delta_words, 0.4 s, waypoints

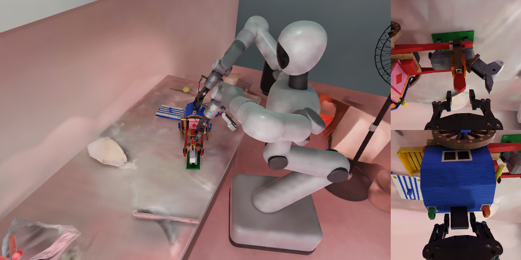R -1 781 1097, -50 86 2, -4 0 -100, 38. L 5 811 885, -42 91 2, -5 -1 -100, 34. Camera 1016, 0 66 75, 100 0 0

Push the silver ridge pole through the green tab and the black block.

R right 3 up 7 tipaway 0 open 1 L right 0 tipaway 0 open 1
